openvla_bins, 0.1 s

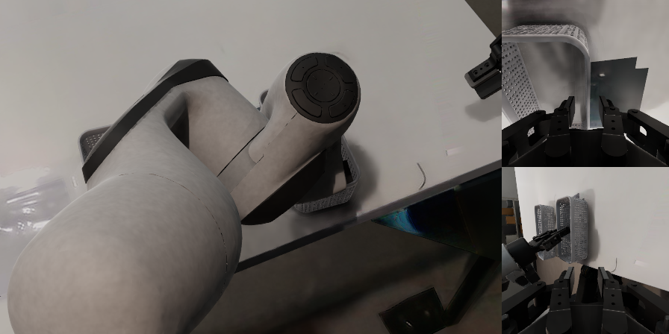R 298 -111 934, -78 52 36, 56 30 77, 30. L 38 -22 988, -8 15 98, -95 27 -12, 30. Camera 859, 0 -55 -84

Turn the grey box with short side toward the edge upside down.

123 129 128 128 128 128 90 128 124 120 127 128 125 90
